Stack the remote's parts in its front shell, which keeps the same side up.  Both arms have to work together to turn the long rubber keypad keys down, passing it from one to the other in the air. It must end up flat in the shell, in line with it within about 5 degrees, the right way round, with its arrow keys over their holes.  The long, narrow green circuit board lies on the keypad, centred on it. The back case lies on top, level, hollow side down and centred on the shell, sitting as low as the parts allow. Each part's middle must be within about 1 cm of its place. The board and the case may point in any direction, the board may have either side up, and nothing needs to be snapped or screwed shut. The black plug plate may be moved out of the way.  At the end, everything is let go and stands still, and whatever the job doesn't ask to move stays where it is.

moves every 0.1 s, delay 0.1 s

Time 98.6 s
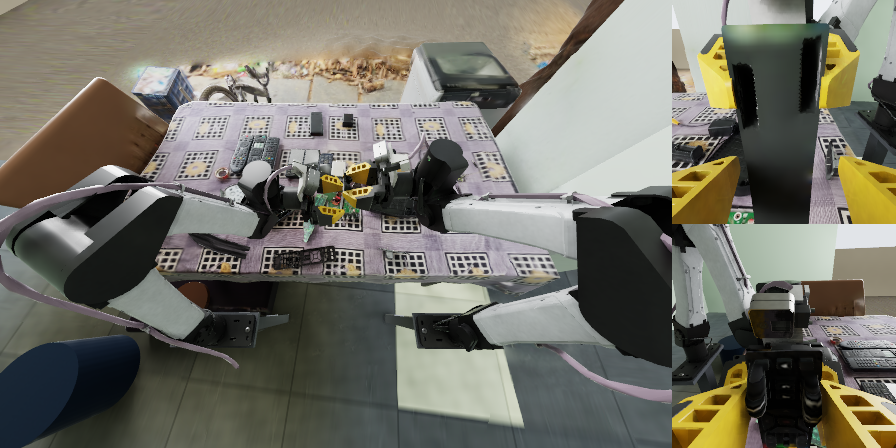C565 R502589316400500500500504600041 L503601313600501497497497400066

L499501503
hold
hold
hold
hold
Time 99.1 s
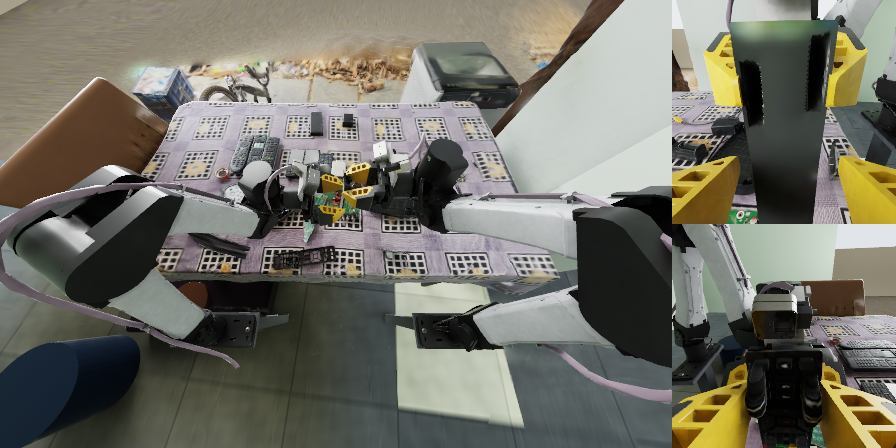C565 R502589316400500500500504600041 L503601314600501498498497400066

L500500500500500500495
L500500499500500501495
L500500500500500501490
L499500500500500500490
L500498500501500500490
L500498499501500500490
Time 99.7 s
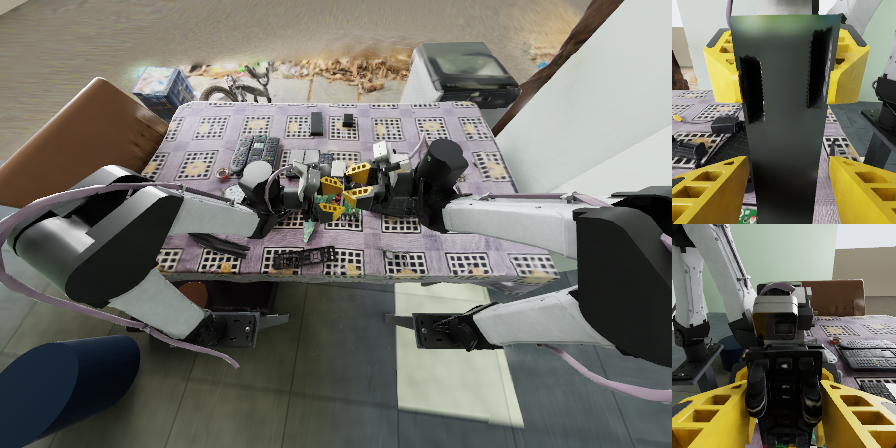C565 R502589316400500500500504600041 L503601314600502498498497400050

L500498499501500500490
L500498500500500500490
L500498499500500500490
L500498499500500500490
L499498499500500500495
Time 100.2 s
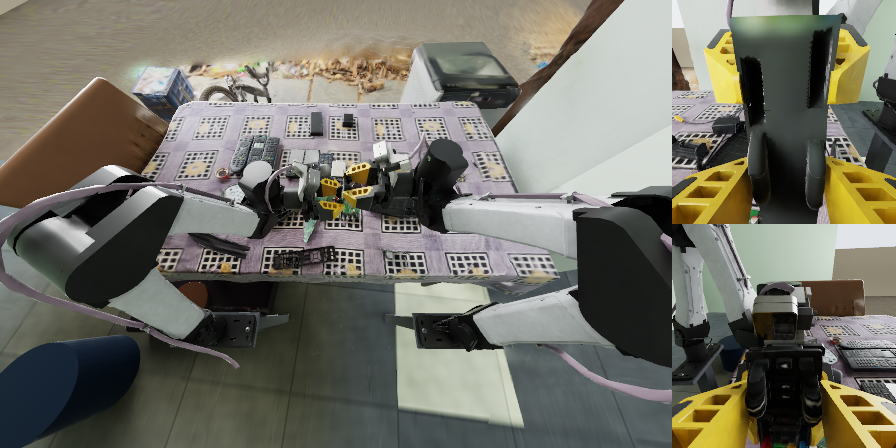C565 R502589316400500500500504600041 L503601314600502499499497400041

L499498499500500500495
R500500500500500500522 L500499499500500500495
R500500500500500500522 L500498499500500500505
R500500500500500500513
L499498500
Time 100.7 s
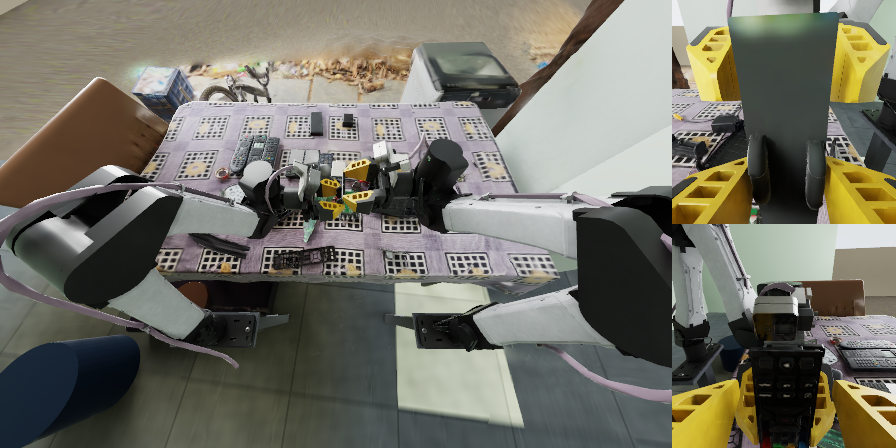C565 R502589316400500500500504600061 L503601314600502499499496400041

hold
hold
R505500500 L495500499
R510500500 L490500499
R523497498 L485501496500500502500
R537496498 L480504494500500506500
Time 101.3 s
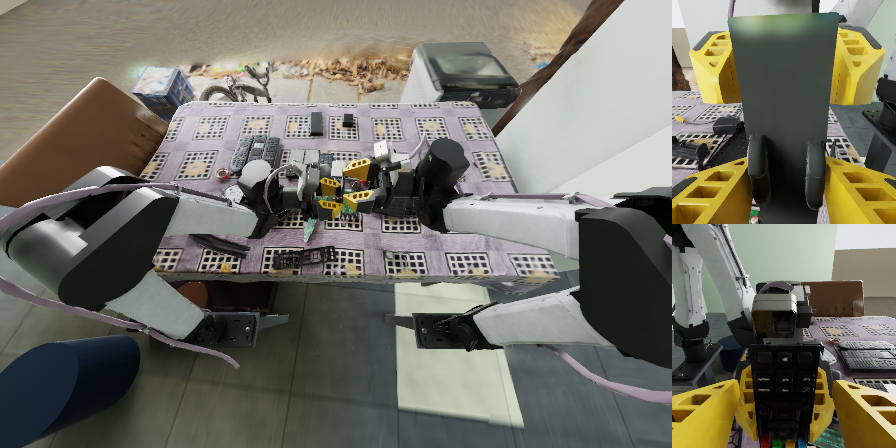C565 R504588316400500502502503600061 L501600314600502500500497400041

R531499495 L484504493500501505500
R531501490497496498500 L488502491503502506500
R533501489495495498500 L491507489501502509500
R540494490498496499500 L491506488503502511500
R529495489500496500500 L494500492507502507500
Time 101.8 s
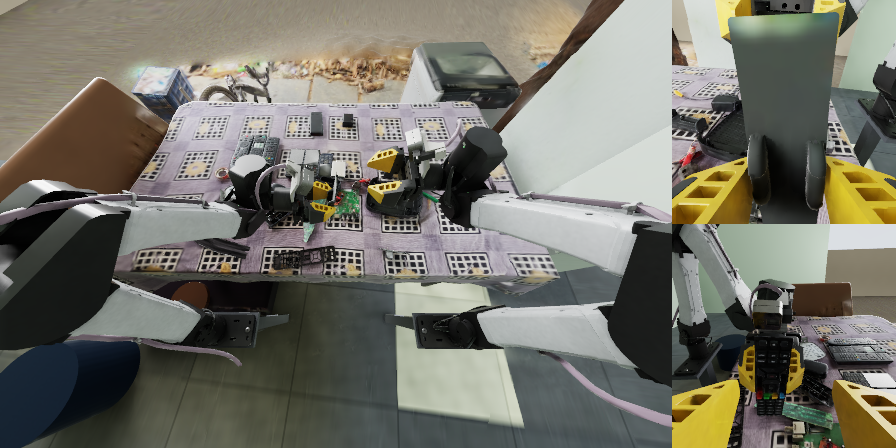C565 R519583318400501504505505600061 L496603311599516499501488401041

R515499490501495500500 L494499493509501510500
R505503491499495500500 L493502492506500516500
R503504494499496500500 L492499492508500519500
R503503496 L493494496513500519500
R502503497 L495496494513501520500
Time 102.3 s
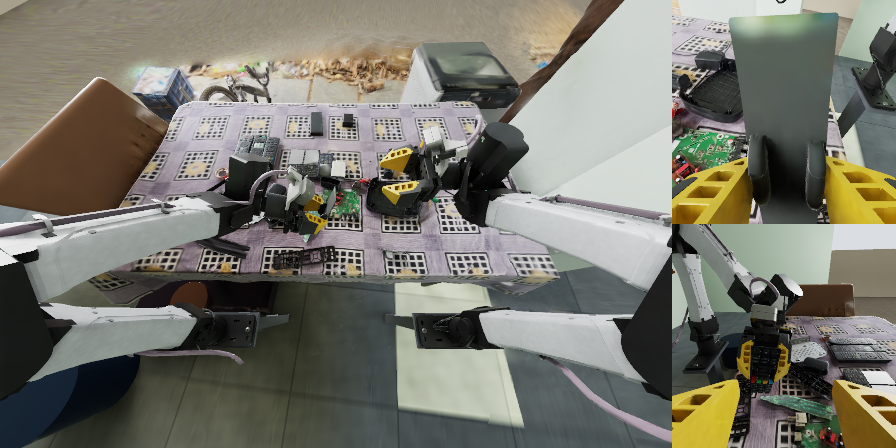C565 R522582316400500501501503600061 L491606304591540498505484401041

R502503498 L495500493511501521500
R502503498 L494502495509501522500
R501503499 L493503495508500522500
R501503500 L493505496507500523500
R500503500 L493506495506499523500
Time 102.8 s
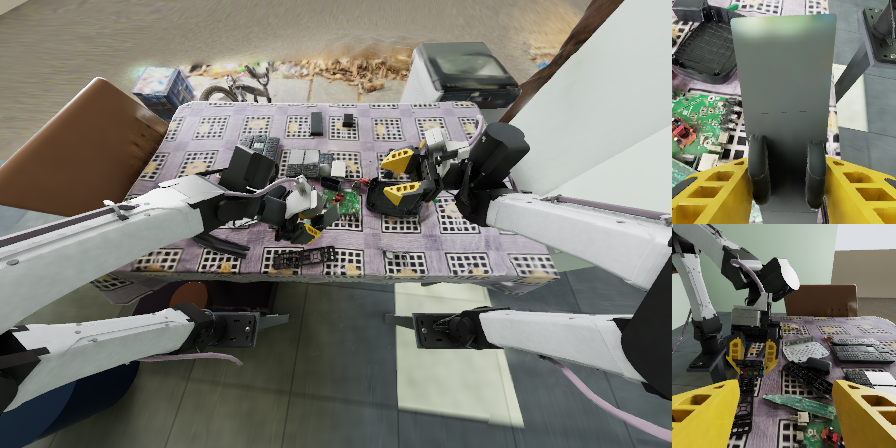C565 R523582315400500500500503600061 L487609297574568498508488401041

R500503501 L492508496505499523500
R500503501 L491510496504498523500
R500503501 L491512497503498524500
R500502501 L492514497502497524500
R500502501 L492520498501496525500
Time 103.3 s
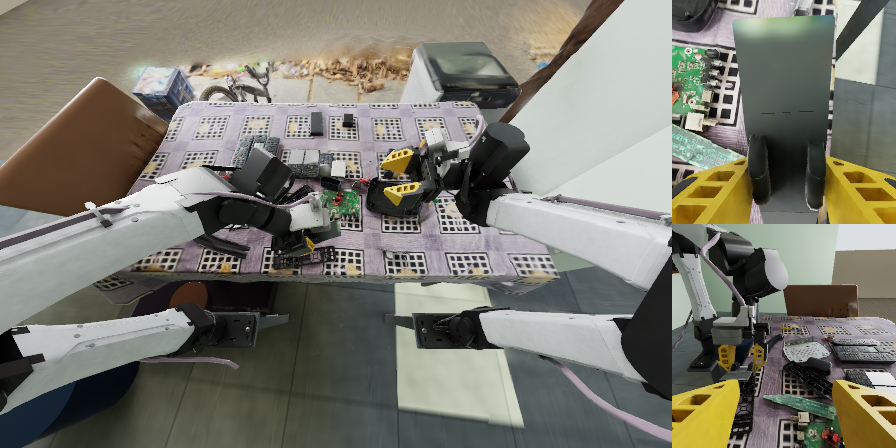C565 R523582315400500500500503600061 L483613291548588499509494401041

R500502501 L491526498500495526500
R500502501 L490529498499495526500
R500502501 L490528498500495526500
L491528499500495524500
L492527499500495522500
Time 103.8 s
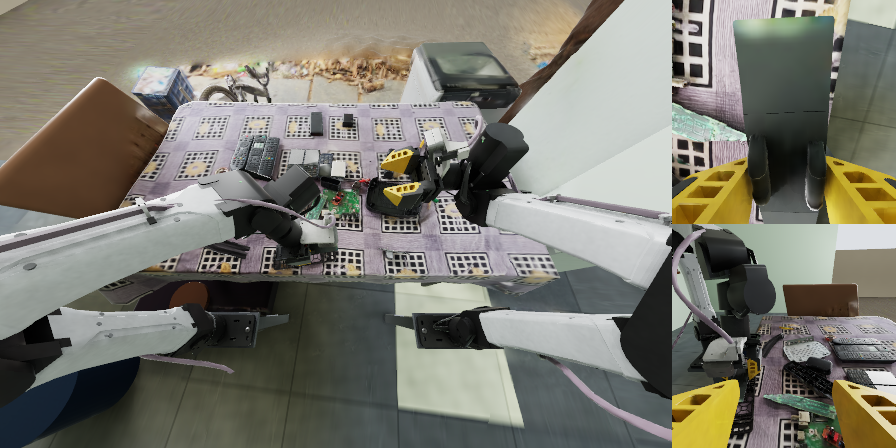C565 R523582315400500500500504600061 L479623287516599497512495401041

L495520502501495516500
L498518503501495510500
L500516503501496506500
L501518502500497505500
L501519500499498505500
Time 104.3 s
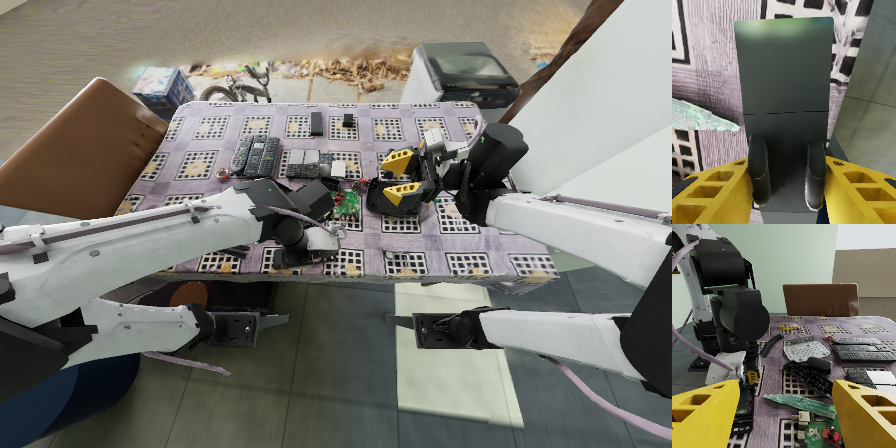C565 R523582315400500500500504600061 L477628287504600499515499401041

L499520498498498505500
L498520497498498505500
L497521496497498505500
L496523495497498505500
L496520495497498505500
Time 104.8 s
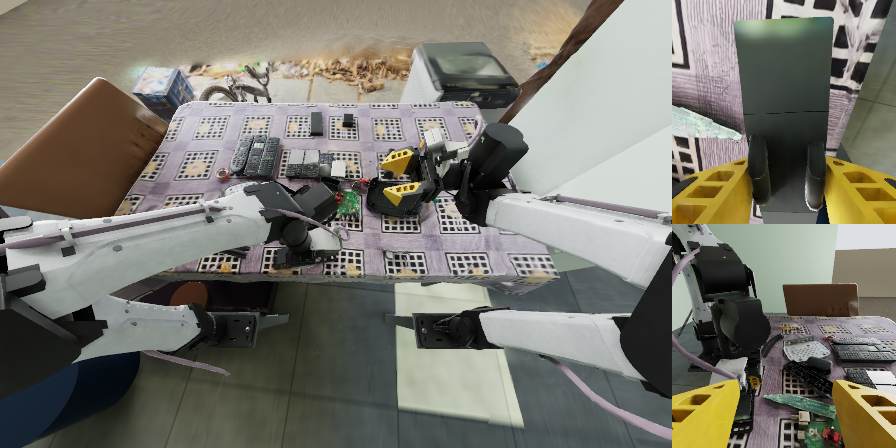C565 R523583315400500500500504600061 L478631288502600500515500401041

L496517494497498504500
L497514495497498504500
L497513495497498504500
L497513495497499503500
L497513495497499503500
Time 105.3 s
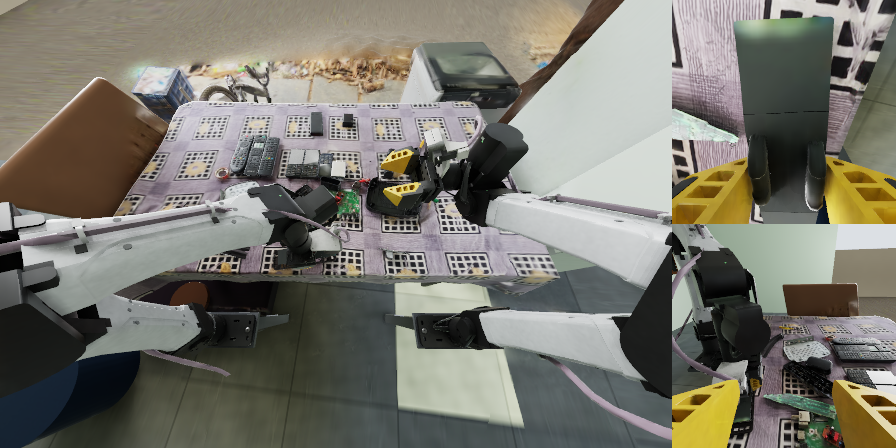C565 R523583315400500500500504600061 L477633288501600499516499401041

L498511496498499503500
L499506497
L500503499
hold
hold
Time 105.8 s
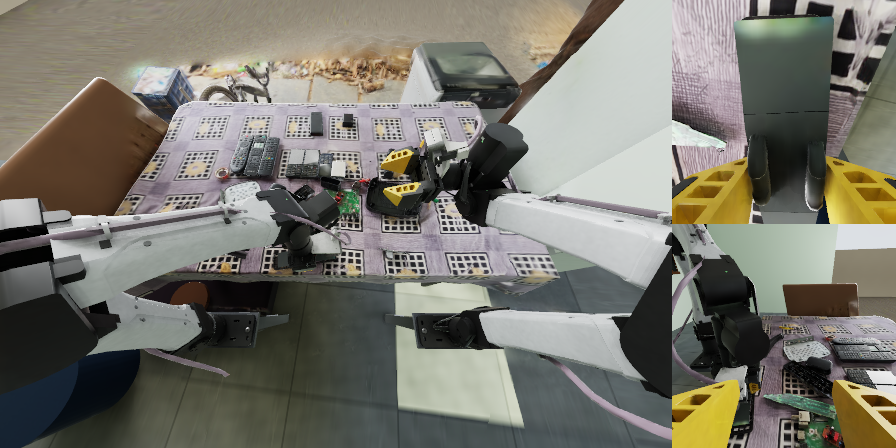C565 R523583315400500500500504600061 L477635286499600498517498401041

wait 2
L498503501
L497506501
L496508502499501500500
L496505502
L498505502
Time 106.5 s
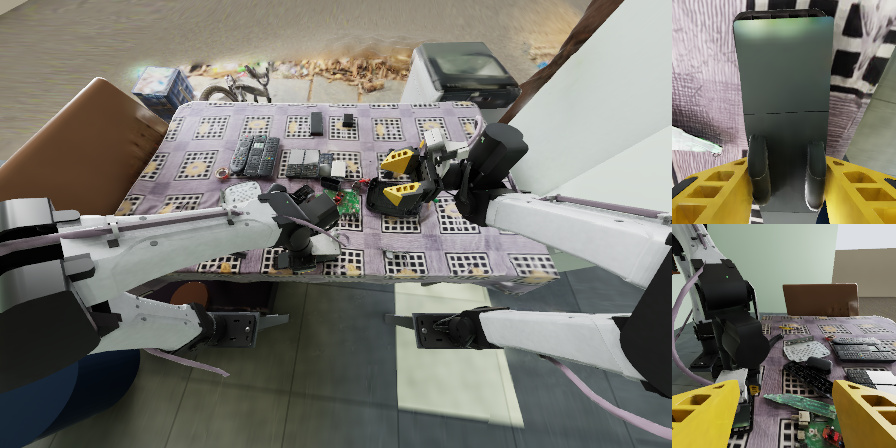C565 R523583315400500500500504600061 L476637286498600497517498401041

L499506502
L498508501
L497506501
L498502501
L499500502
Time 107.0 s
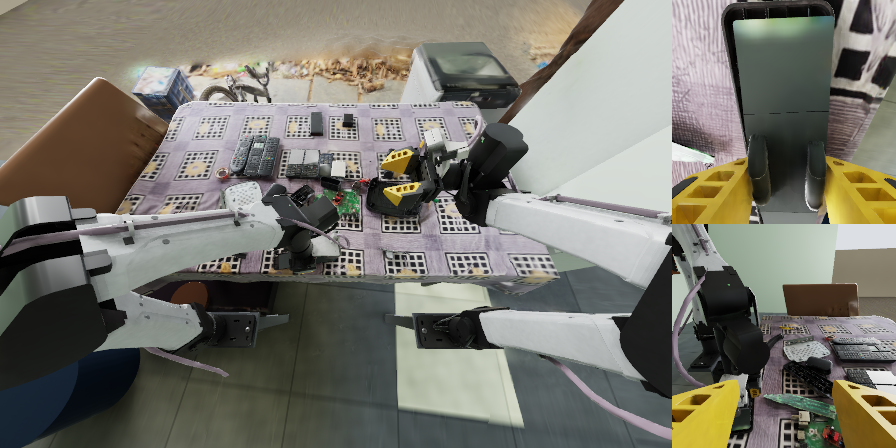C565 R523583315400500500500504600061 L476640286498600497517498401041

L499500502
L499500502
L499500502
L499500502
hold
hold
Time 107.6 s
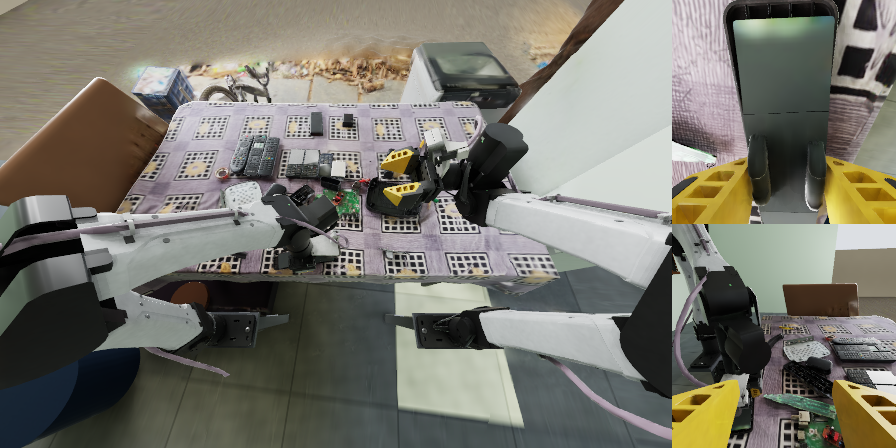C565 R523583315400500500500504600061 L476640287498600497516498401041

hold
L500499500500500500514
L500499500500500500512
L500499500500500500507
hold
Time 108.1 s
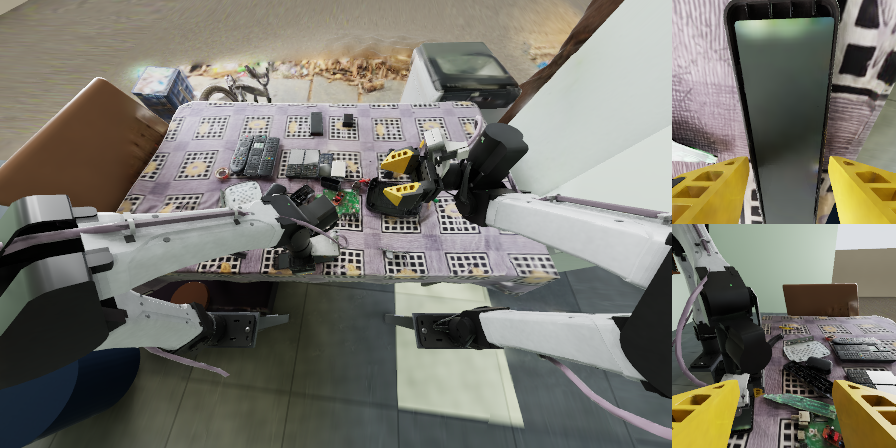C565 R523583315400500500500504600061 L476640287498600497515498401053

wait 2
L500497500
L500495500
L501490500
L502485501
L504475503
L507464506503500497500
L509463512504495495500
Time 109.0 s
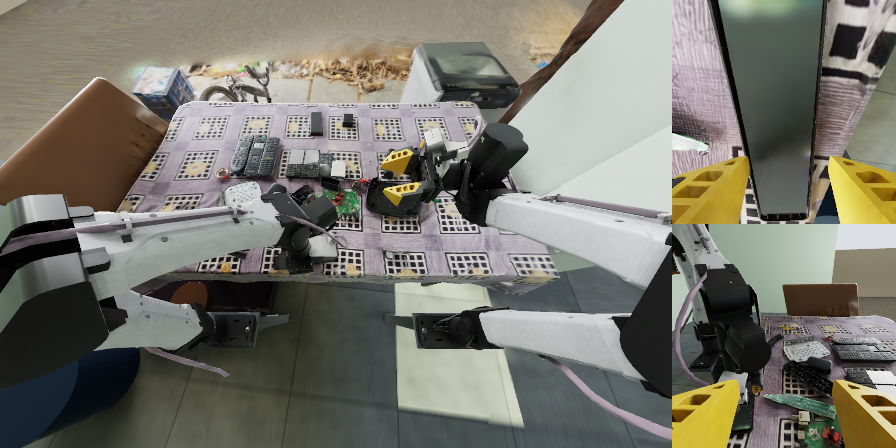C565 R523583315400500500500504600061 L474637285494600494516495401053

L510465516505491494500
L508474521504484495500
L507480522503478496500
L507486525503474496506
L507492524502472497506
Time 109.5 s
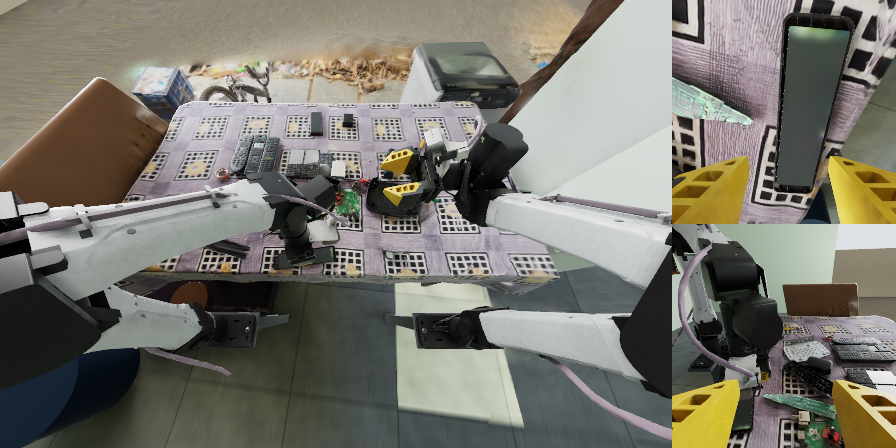C565 R523583315400500500500504600061 L476628293499600498532498405055

L505497523500471498500
L506498523500470498500
L506497524500470498500
L507497524500470498500
L507497524500469497500
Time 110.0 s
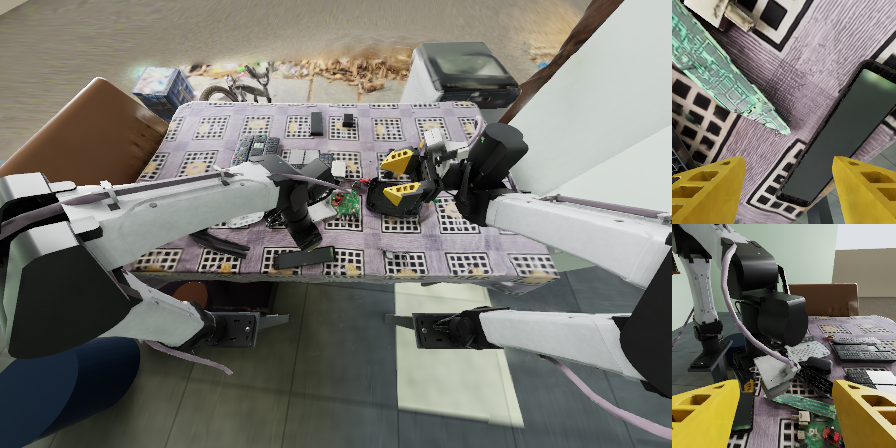C565 R523583315400500500500504600061 L476629302500600498563498422058

L506497523500469497500
L506496516500477497500
L506496514500479497500
L507496514500481497500
L506496515499481498500
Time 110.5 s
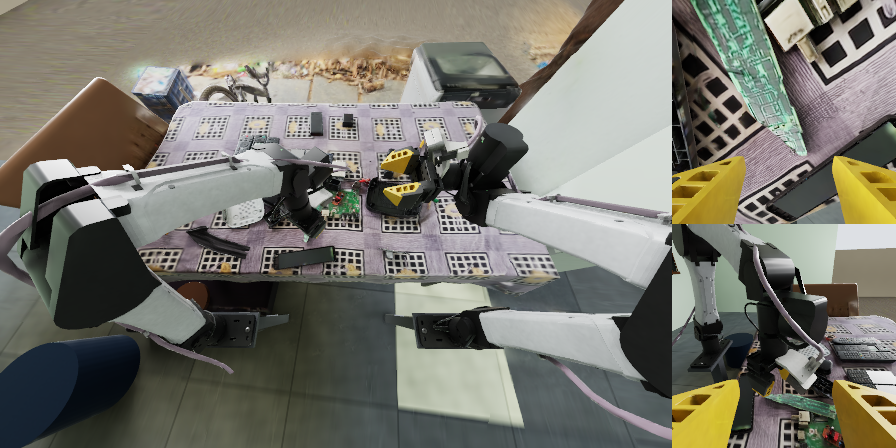C565 R523583315400500500500504600061 L476630310502600499582498443058

L506496511499486498500
L506496509500487498500
L506496509500488498500
L505496511500487498500
L505497512500486498500
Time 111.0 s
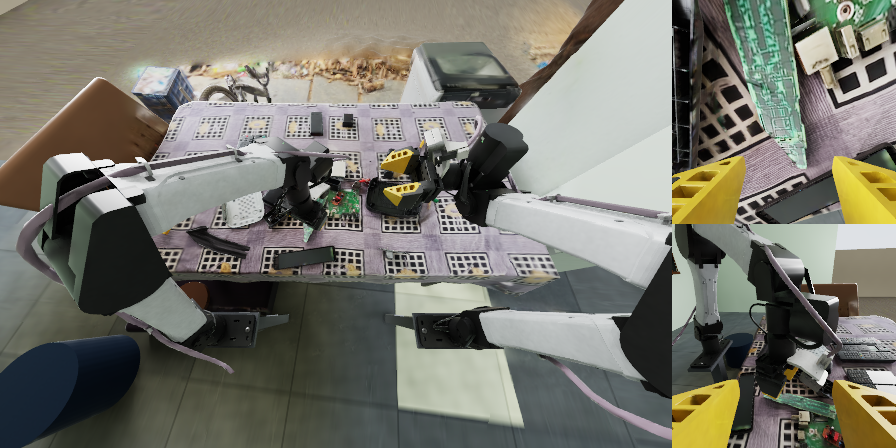C565 R523583315400500500500504600061 L477630313502600499590498456058

L505497511500486498500
L505496508500490498500
L505496505500493498500
L505496503500496498500
L505496503500497498500
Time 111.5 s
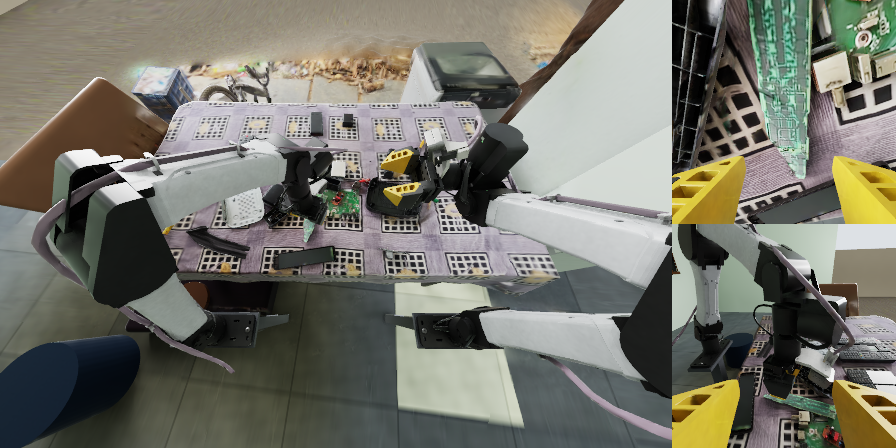C565 R523583315400500500500504600061 L477631316502600499594497465058

L504496503500497498500
L504496502500497498500
L504496502
L503498501
L501499501
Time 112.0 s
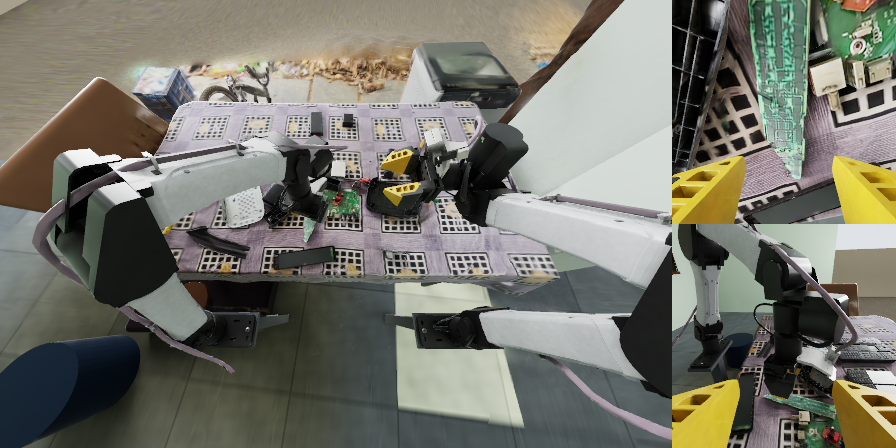C565 R523583315400500500500504600061 L478630316504600500594496467058

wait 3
L499502500
L498503500
L496509499499500501500
L493514499498499501500
L494520498
L495524496
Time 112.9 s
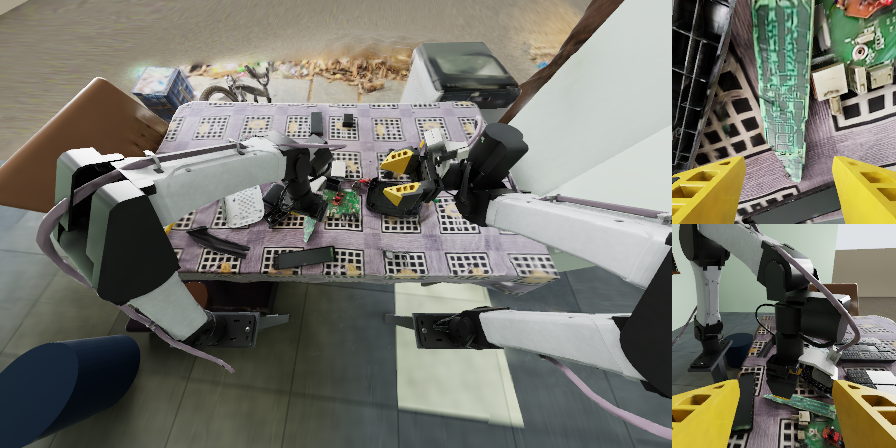C565 R523583315400500500500504600061 L477631318505600500595495469058

L496520494
L496519493498501502500
L497517494
L497518493
L496517493
